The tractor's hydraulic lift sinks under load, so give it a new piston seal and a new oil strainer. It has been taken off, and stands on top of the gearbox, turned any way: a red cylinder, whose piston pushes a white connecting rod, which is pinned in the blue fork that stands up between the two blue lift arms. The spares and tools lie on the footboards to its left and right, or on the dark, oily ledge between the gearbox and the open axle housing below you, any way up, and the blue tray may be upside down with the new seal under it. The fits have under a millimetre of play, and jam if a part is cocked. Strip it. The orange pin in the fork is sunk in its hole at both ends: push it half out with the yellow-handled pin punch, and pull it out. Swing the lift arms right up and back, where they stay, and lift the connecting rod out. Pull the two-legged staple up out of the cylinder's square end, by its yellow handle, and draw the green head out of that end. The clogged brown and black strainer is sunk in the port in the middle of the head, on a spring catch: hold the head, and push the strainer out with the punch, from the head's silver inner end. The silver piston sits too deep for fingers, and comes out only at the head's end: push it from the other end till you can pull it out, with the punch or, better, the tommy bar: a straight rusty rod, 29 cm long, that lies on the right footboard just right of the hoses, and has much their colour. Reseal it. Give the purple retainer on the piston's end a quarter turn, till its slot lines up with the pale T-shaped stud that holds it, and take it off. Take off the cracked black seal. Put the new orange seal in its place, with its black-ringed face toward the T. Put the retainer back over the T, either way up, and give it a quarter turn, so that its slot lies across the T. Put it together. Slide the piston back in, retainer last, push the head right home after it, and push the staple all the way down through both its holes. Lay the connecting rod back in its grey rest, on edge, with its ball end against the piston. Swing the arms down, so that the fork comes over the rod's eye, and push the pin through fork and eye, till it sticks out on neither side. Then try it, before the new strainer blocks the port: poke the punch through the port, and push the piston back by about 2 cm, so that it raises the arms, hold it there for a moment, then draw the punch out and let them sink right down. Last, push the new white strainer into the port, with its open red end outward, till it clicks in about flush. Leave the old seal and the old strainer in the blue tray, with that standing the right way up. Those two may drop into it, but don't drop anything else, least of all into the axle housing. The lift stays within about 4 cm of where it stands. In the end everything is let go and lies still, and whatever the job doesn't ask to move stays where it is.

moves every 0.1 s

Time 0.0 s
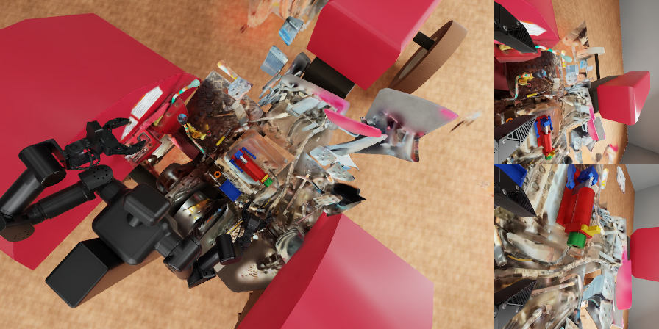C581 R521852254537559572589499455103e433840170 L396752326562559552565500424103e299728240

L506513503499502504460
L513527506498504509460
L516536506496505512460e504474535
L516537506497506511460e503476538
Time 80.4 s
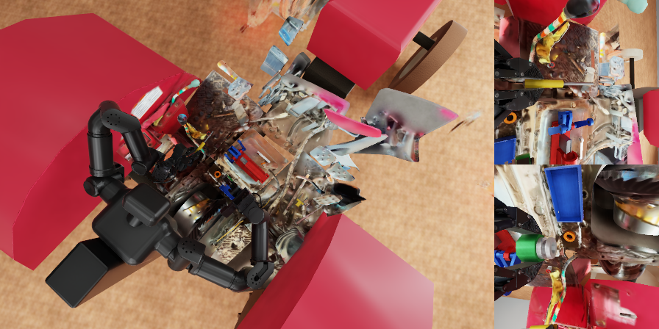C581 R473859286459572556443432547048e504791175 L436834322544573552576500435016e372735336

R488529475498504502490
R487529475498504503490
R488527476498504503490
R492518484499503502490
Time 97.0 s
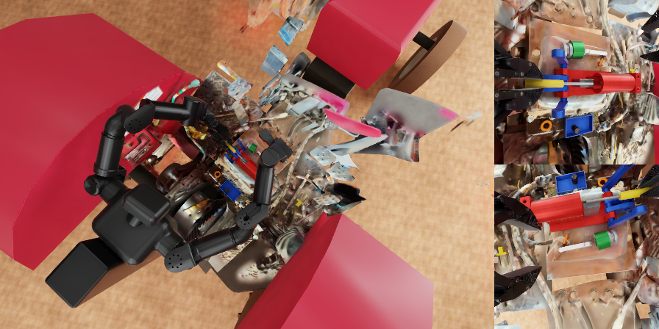C581 R535839308497600495578506562065e502767236 L475851332536586464431499428016e384745336

hold
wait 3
L502497498501499501490
L503495497
L508495492
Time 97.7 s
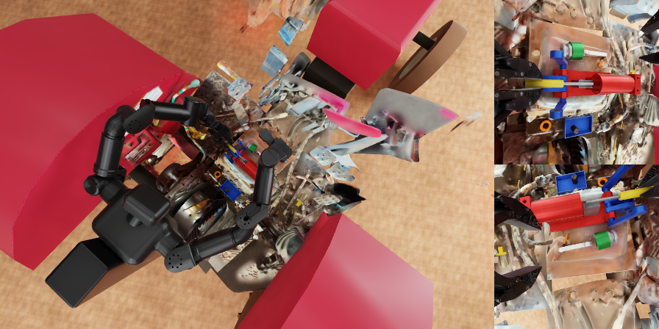C581 R535839308497600495578506562065e502767236 L476850332536587465432499427016e385745335

L510498490
L510499491e501507502
L506500495e497508506
L505500495
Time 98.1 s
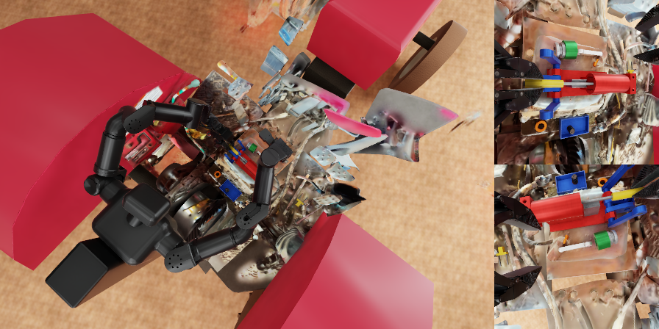C581 R535839308497600495578506562065e502767236 L479849329535587465431499427016e386746335

L505500495
L506500494
L507500494
L506500494e500508503
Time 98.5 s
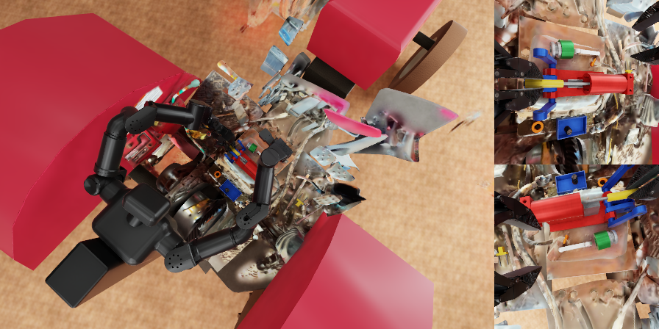C581 R535839308497600495578506562065e502767236 L481850327535587465431499427016e387747335

L504500496e497508505
L503500497
hold
hold
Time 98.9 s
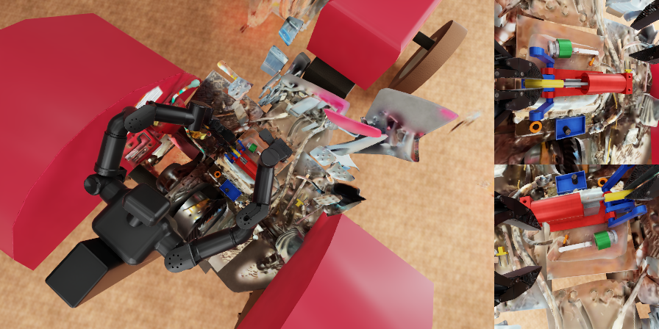C581 R535839308497600495578506562065e502767236 L481850326536587465431499427016e386749336

hold
L502500499
L504500496
L505500495
L505500494
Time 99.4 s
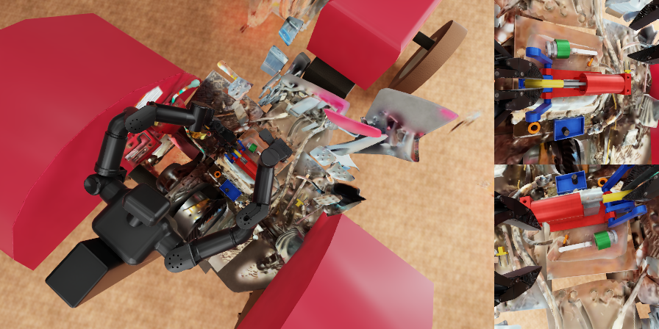C581 R535839308497600495578506562065e502767236 L483850326536587465431499427016e387749336

L506500494
L506500494e500508503
L505500494e499509504
L505499492
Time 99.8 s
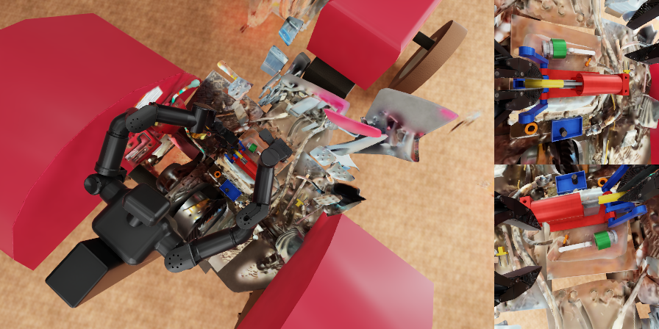C581 R535839308497600495578506562065e502767236 L485850324536587465432499427016e388751336

L505500494
L506500494
L506500493
L505500493e501507502
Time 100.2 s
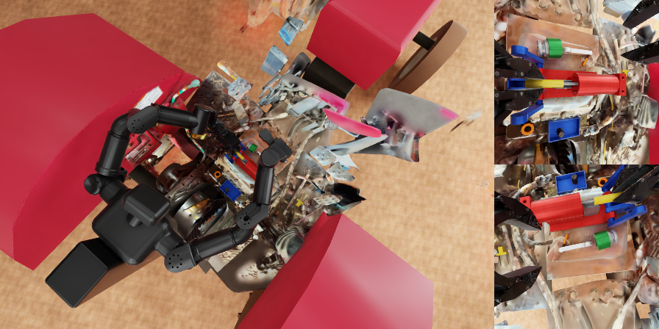C581 R535839308497600495578506562065e502767236 L486850322536587466431499427016e389752335

L505500494e500508502
L506500493
L505500494
L505500493
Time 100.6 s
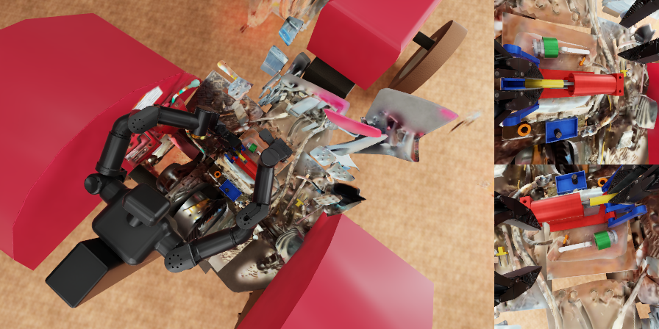C581 R535839308497600495578506562065e502767236 L488850321536587465432499427016e390754336

L506500493
L505500494e502507501
L505500494e501508502
L505500492
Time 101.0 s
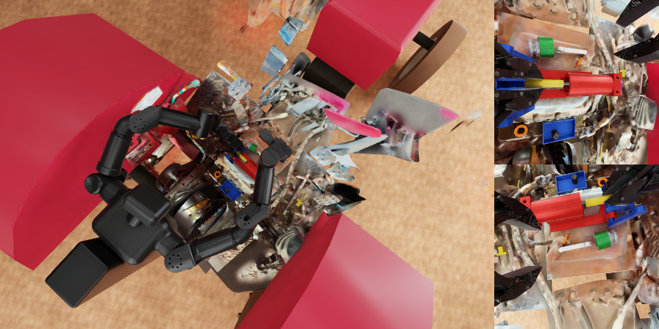C581 R535839308497600495578506562065e502767236 L490850319536587465432499427016e391756335

L505500493
L505500493
L506500493
L505500494
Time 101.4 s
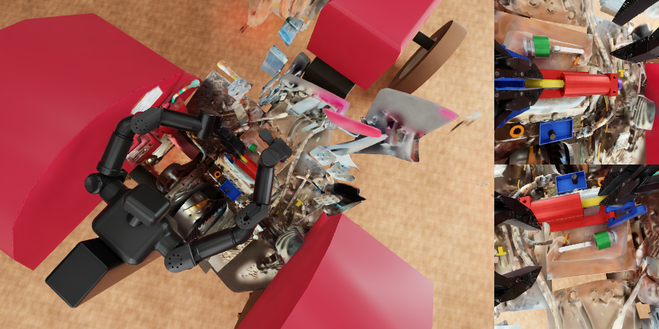C581 R535839308497600495578506562065e502767236 L492850317536587465432499427016e392756335

L505500493e502508501
L505500493e502509501
L505500492
L504500494
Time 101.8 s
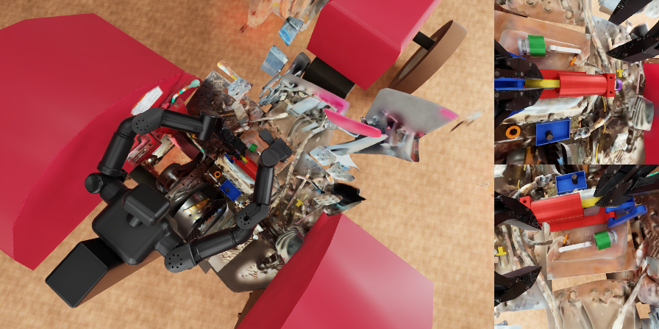C581 R535839308497600495578506562065e502767236 L494850315536587465432499427016e393759334

L505500493
L505500493
L505500492
L505500492e503509500
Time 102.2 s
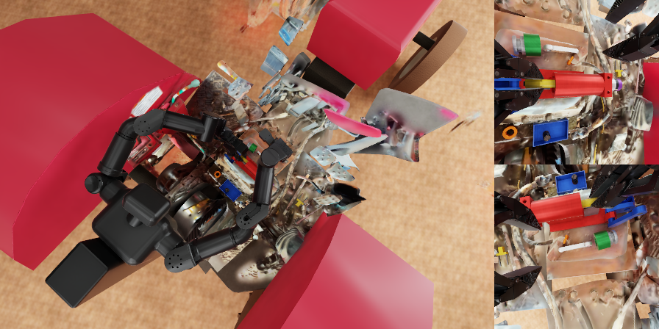C581 R535839308497600495578506562065e502767236 L496850314536587466432499427016e395759333

L505500493e502510500
L505500491
L505500493
L506499492
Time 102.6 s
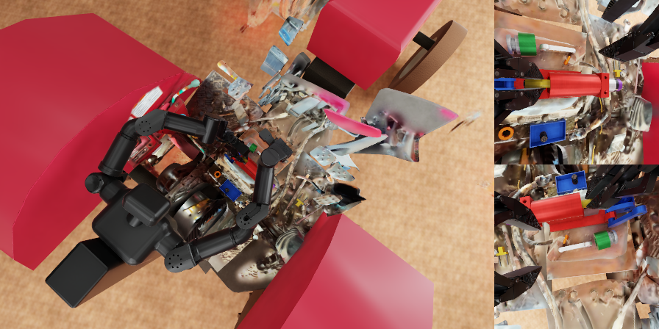C581 R535839308497600495578506562065e502767236 L498850312536587466432499427016e396762333

L504499494
L502499496
L500499496
L500499496
L501499497
L501499497
L500499497
L500499496
L500499496
L501499497
L501499497
L500499497
L500499496
L500499496
L500499497
L500499497
L500499497
L500499497
L500499497
L500499497
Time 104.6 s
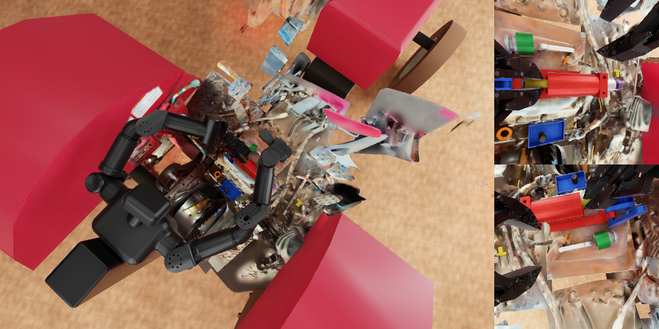C581 R535839308497600495578506562065e502767236 L498850312536587465432499427016e396762333

L501499497
L501499498
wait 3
L490499509
L479499520
L481502522
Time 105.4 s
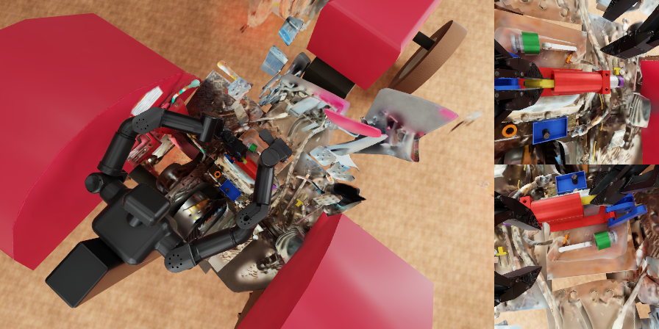C581 R535839308497600495578506562065e502767236 L494849314536586464431499428016e392761336

L479503524
L475502524
L480502523
L480502522
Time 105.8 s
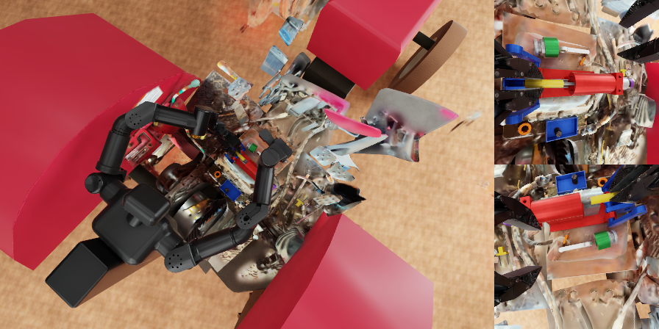C581 R535839308497600495578506562065e502767236 L487849321536586464431499428016e385760340

L475502524
L479503523
L479502522
L475502524
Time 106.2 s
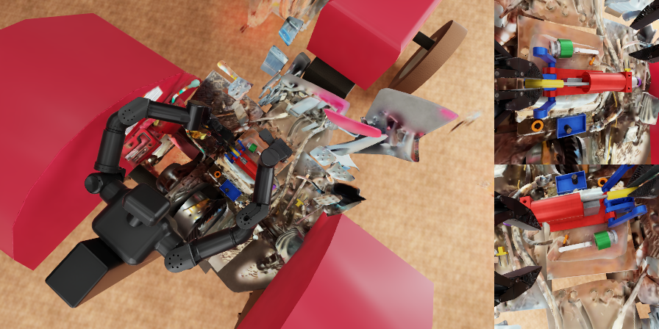C581 R535839308497600495578506562065e502767236 L480849327536586464431499428016e379759343

L480502522
L489493511505492504490
L495483502509487508490
L498473497510487508490
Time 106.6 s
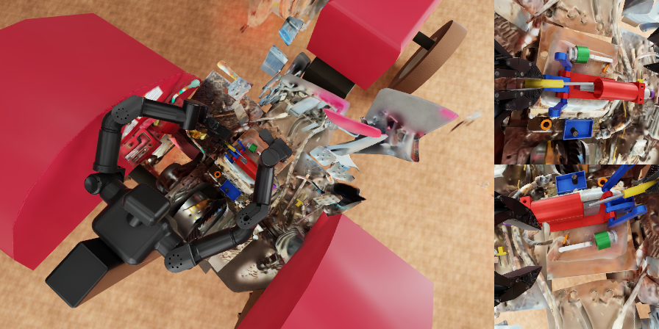C581 R535839308497600495578506562065e502767236 L474846332533591475442499419016e376753342

L499472497510487507490
L496475498509486506490
L496476497508485505490
L495479497508484504490e510479486
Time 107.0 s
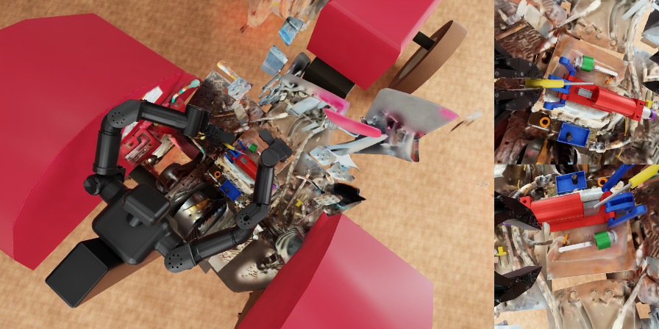C581 R535839308497600495578506562065e502767236 L472836330528596492461504408016e380744337

L495480498507483503490e508481487
L493482501507483502490
L494483501507482500490
L493486500506482499490
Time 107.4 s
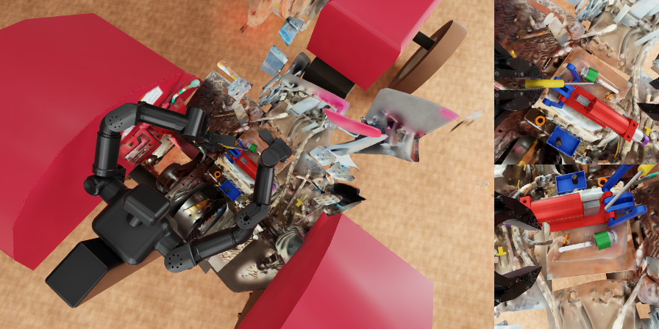C581 R535839308497600495578506562065e502767236 L470829327527596507486511402016e382737333

L491489501506482498490
L489493502507483498490
L488494503507483497490
L488495503507483496490
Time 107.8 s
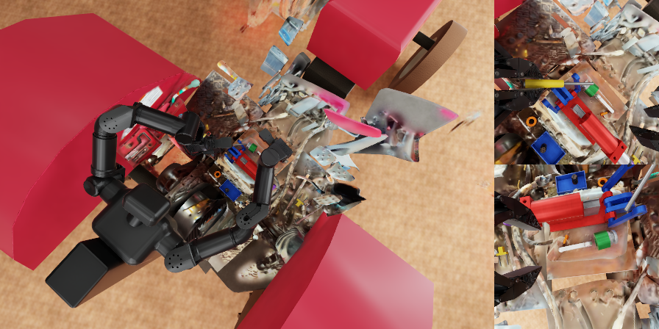C581 R535839308497600495578506562065e502767236 L467825326529593522513519403016e379733332

L487497504507483496490
L487499504507484497490
L486500505507484496490
L486503506507484496490e495505506
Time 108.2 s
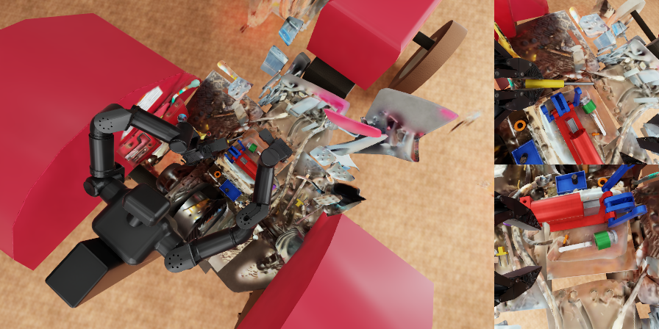C581 R535839308497600495578506562065e502767236 L464824327528589536535525410016e376730331

L485505506507484496490e497509507
L485510505505484496490
L483513507505484496490
L481519512504483497490
